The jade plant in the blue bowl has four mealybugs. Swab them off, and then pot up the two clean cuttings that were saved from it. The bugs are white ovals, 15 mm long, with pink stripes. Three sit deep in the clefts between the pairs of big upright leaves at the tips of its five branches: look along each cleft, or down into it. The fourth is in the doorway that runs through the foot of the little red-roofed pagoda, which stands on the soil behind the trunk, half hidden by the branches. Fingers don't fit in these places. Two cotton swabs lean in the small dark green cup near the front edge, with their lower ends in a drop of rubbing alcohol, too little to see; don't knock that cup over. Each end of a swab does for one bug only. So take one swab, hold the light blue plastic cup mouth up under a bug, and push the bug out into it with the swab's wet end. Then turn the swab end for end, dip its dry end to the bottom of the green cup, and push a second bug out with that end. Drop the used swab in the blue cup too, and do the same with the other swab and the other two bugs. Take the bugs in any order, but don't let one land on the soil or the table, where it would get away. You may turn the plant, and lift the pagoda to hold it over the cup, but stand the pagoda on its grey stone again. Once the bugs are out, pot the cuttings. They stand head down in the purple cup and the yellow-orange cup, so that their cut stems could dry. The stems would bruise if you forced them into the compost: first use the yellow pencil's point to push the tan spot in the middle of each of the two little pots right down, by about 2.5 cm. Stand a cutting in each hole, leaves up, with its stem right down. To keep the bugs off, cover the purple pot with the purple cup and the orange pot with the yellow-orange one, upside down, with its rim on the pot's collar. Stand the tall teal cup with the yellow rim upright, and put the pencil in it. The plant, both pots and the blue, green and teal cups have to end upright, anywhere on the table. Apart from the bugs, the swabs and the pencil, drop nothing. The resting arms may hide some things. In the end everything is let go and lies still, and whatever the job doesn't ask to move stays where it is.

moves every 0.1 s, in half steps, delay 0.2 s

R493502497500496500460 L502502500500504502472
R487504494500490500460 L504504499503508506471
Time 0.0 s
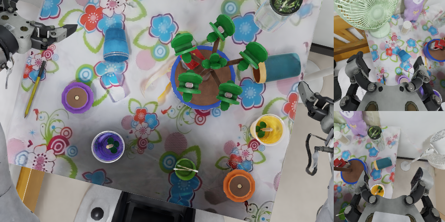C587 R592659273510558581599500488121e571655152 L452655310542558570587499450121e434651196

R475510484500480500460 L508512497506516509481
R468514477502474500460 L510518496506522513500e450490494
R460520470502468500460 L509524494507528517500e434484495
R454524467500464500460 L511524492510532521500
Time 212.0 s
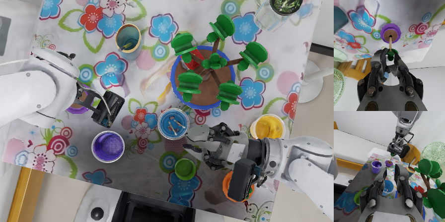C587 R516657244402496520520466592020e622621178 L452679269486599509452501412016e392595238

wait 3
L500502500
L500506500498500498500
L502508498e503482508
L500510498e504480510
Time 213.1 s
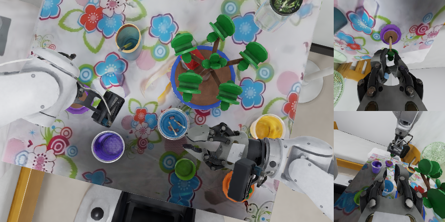C587 R516657244402496520520466592020e622621178 L452682269487599508452501412016e392592239

L499508496e506486509
L500504498e503484508
hold
hold
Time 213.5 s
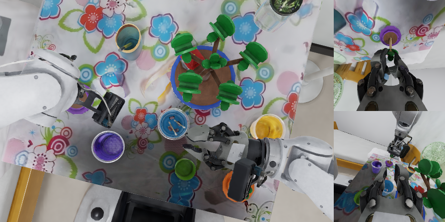C587 R516657244402496520520466592020e622621178 L452683269487599508452501412016e393591240

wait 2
L500502500
L500506500
L500512500
L500516498
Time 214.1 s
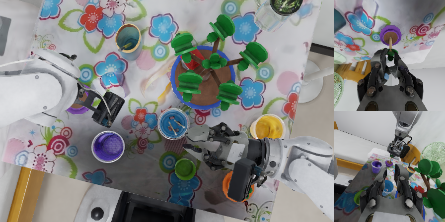C587 R516657244402496520520466592020e622621178 L452683269487599508452501412016e393590240

L500512498
L500512498e505490507
L500514498e506490509
L498510500
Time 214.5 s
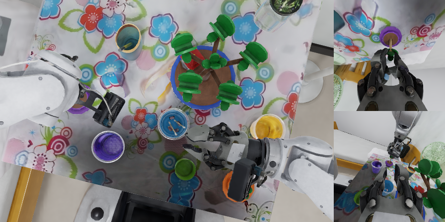C587 R516657244402496520520466592020e622621178 L452685269487599508452501412016e394591241

L500506500
L500506500
L500504500500500500514
L500502498500500500510
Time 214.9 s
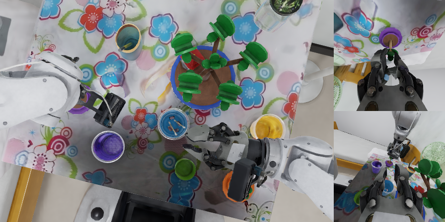C587 R516657244402496520520466592020e622621178 L452687269487599508452501412016e395590242

L500502498500500500506
hold
hold
hold
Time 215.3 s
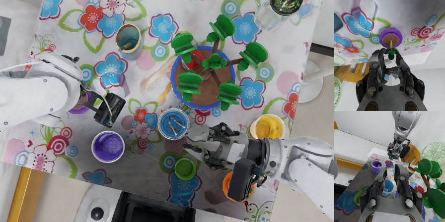C587 R516657244402496520520466592020e622621178 L452687269487599508452501412026e395590242

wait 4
R506490497500502502500 L502492500
R511480494501504504500 L504482499
R525460490499510506500 L513470494499498496540
R534444486499512506500 L521462492499496494540
R528456487499508504500 L517470495499496494540
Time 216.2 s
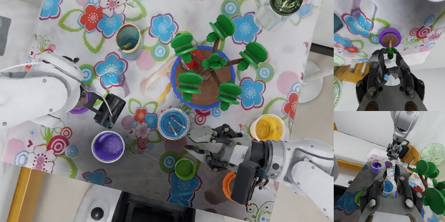C587 R518653243403493523524467591020e624619175 L453685268488599507453500412038e394589242

R530456487501508504500 L529478489499494492539
R534446486499510506500 L541480479498488488527
R540438483499512506500 L551478475498488486513
R525464490501508504500 L530486487499494492500e508488509
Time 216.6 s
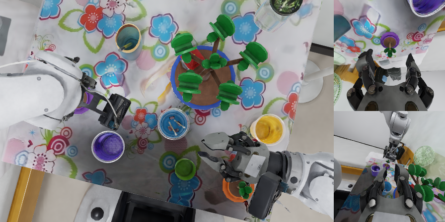C587 R525643240405489529531469590020e628613168 L459680265493600505458502409094e394588242

R523468490501508504500 L535492482496494490500e512492512
R527458489499510506500 L552494471494488487500
R532448484499510506500 L566494460493486485500
R526460487499508504500 L566496460491484485500
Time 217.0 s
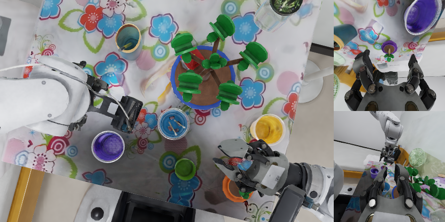C587 R530634238407486535538470588020e631606161 L468678260501600502466502406095e396587244

R519472493 L566496458491486483500
R515476495500504502500 L567496462493486483500
R510484496 L540498475494492491500
R504494497 L540498473494492491500
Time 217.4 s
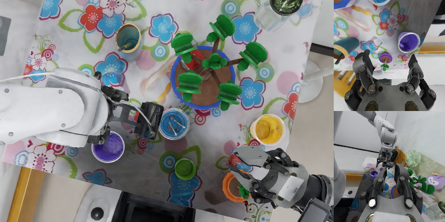C587 R534627236409484539542472586020e632600156 L481678253513599498478501403095e399589246

L553496469494486487500
R502498500 L566494458491486483500
L540496473494492489500e508524501
L541500477496492489500e508528501
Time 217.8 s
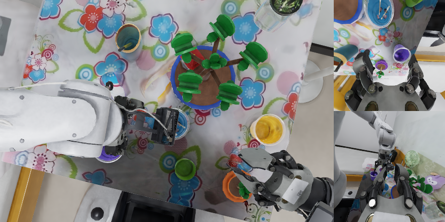C587 R534626235409484539542472586020e632599155 L491677247521598495487498401095e402593248

L555502475495486485500
L565500467493486483500
L567506476497488482500
L573512486501488480500
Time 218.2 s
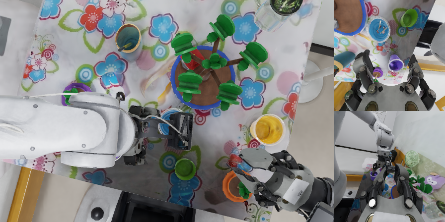C587 R535626235410484539542472586020e632599155 L501677243531595495495496400095e405598249

L563516491501488482500
L560520496501488480500e519546493
L565524503504488477500e521550490
L563524503503488479500
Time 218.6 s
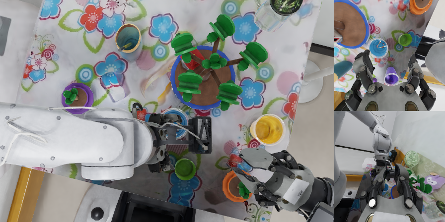C587 R535626235410484539543472586020e632599155 L515680241545589499503498400095e410604249

L563524501503490481500
L566526505505488479500
L563526503505490479500
L561526502505490481500
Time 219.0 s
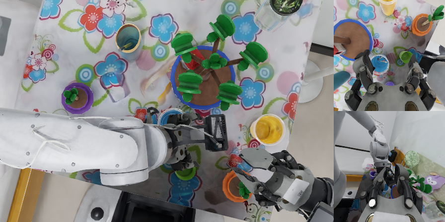C587 R535626235410484539543472586020e632599155 L529684243559580507512500401095e415613248

L566526505505488479500e532556476
L561526502503488479500e531556470
L561528504503488479500
L566526505505488479500
